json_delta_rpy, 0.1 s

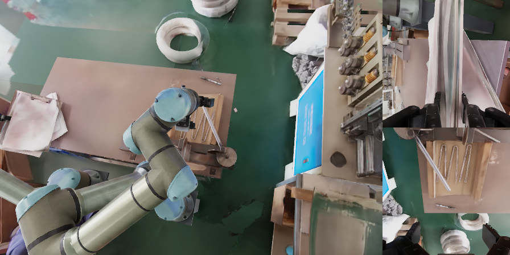R 372 -288 421, 48 2 -88, -3 100 1, 88. L 249 770 111, 11 -83 -55, -7 54 -84, 28. Camera 40 -428 1130, 30 17 -94, 20 -97 -11

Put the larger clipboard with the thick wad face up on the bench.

{"left": {"position": {"x": 0.4, "y": -2.4, "z": 4.8}, "grip": 0.00}}
